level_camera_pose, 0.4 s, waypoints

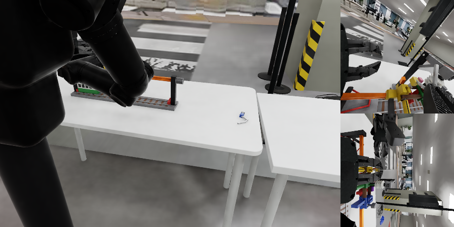R -316 294 1083, 26 1 97, 97 2 -26, 6. L -380 353 1239, 66 42 62, 8 79 -61, 21. Camera 559, 0 50 86, 100 -1 0
R421573521526501597597502474006 L405588560566542562508579439021

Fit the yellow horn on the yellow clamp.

R421574521527501596596502473000 L405588560566542562508579439022
